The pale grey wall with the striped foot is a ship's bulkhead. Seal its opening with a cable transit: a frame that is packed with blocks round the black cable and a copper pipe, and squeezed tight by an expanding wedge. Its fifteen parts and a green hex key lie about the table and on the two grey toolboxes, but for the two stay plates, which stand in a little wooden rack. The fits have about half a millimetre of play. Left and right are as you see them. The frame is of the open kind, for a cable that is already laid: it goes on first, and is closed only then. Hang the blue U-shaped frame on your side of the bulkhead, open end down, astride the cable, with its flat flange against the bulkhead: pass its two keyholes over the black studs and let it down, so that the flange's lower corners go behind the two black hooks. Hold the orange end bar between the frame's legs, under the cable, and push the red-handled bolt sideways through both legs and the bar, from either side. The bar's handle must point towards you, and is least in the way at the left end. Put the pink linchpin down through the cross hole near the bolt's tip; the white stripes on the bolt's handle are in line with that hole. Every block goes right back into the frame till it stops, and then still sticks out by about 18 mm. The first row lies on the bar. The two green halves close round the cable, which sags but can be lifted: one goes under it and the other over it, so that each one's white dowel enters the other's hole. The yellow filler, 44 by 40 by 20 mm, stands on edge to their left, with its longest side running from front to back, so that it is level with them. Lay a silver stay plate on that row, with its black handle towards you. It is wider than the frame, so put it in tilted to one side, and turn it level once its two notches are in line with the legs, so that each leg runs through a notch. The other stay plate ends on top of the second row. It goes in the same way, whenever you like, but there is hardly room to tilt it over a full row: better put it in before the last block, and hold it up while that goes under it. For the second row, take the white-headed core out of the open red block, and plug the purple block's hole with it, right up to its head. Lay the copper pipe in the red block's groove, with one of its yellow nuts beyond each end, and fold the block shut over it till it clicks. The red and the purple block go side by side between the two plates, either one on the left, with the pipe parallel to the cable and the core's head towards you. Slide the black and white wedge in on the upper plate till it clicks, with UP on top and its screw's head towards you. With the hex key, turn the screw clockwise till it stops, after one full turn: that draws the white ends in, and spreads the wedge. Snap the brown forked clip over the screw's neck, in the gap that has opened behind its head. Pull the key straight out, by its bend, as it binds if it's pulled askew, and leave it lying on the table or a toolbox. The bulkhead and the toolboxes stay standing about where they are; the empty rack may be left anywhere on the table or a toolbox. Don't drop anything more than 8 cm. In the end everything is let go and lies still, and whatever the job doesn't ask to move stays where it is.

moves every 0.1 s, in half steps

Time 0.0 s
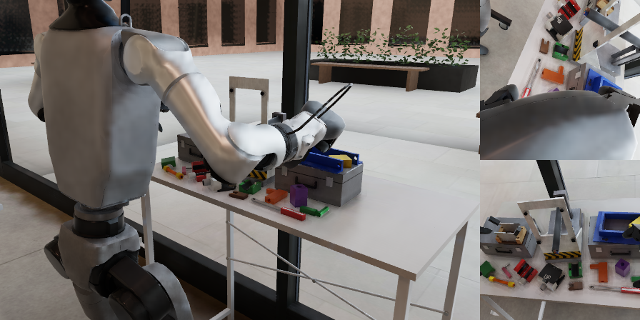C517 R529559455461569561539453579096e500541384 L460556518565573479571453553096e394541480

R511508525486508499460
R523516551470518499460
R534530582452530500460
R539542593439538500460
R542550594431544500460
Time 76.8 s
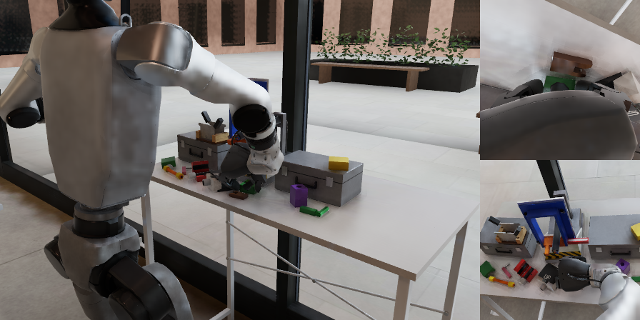C517 R505594485525587542407510536039e504535430 L383564534473582551481444580022e384541467

R502500499500500500464
R499500498
hold
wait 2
R499484498
R495468494
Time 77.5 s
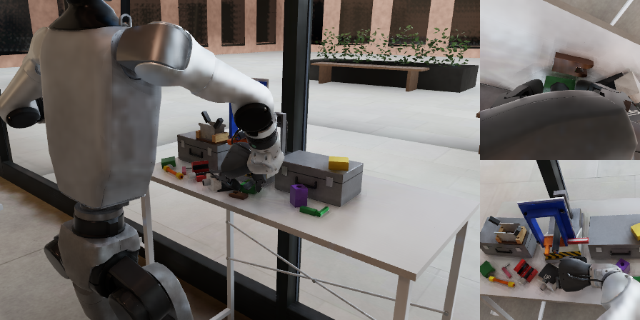C517 R506593485526587542408510537039e506533428 L383564534473582551481444580022e384541467

R483436480505504503490
R467416468511508509490
R437398473509510508490
R410390491507508505490
R406400505504504499490
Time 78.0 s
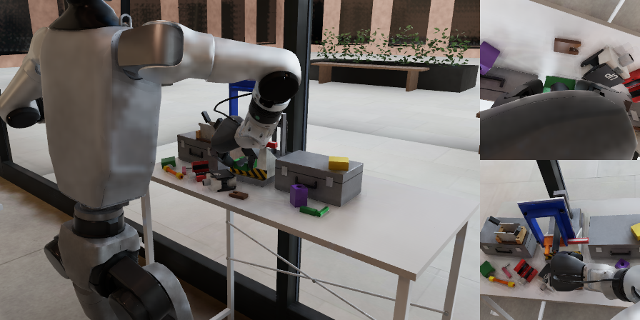C517 R499575479530586541412509546039e515519420 L383564534473582551481444580022e384541467

R419418507503504497490
R448450508
R474472507
R492486507
R494488508
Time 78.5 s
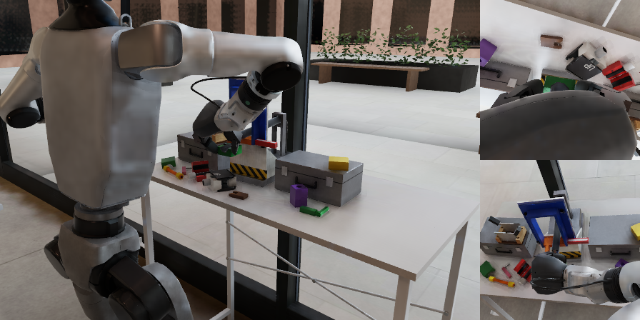C517 R492568479532586539413511547039e516515420 L383564534473582551481444580022e384541467

R494488508
R492488507
R494490505
R495494504
hold
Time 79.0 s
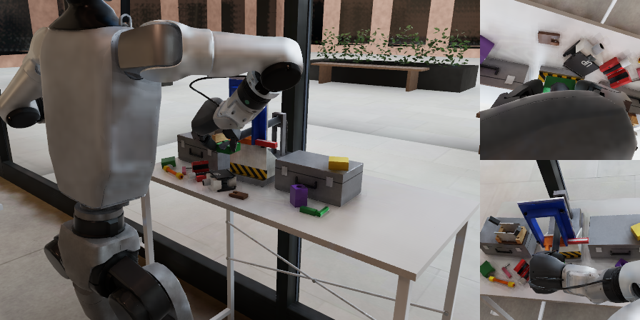C517 R491567480531586541412510547039e516515420 L383564534473582551481444580022e384541467

hold
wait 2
R504498505498502501490
R508498509497504500490
R511500512496506501490
R513502512494508502490
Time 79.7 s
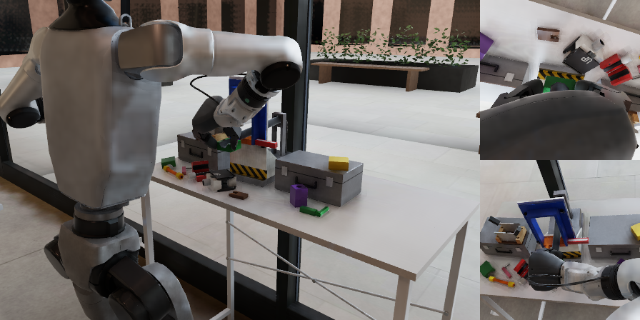C517 R491566482532586541413510547039e515514420 L383564534473582551481444580022e384541467

R513502512494508502490
R512498511496506501490
R512496511
R511492512
R511492512
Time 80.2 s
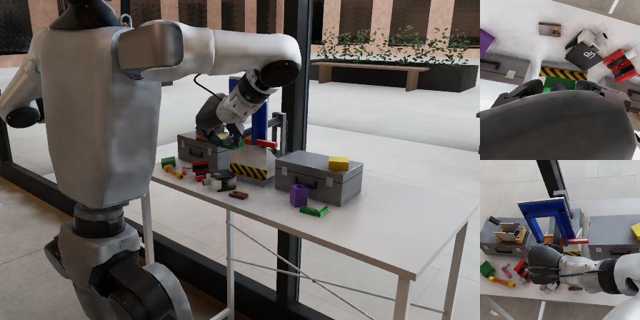C517 R493565484532587538414511550039e515513422 L383564534473582551481444580022e384541467

R509490513
R509492511
R512490514
R511490512
R510490515
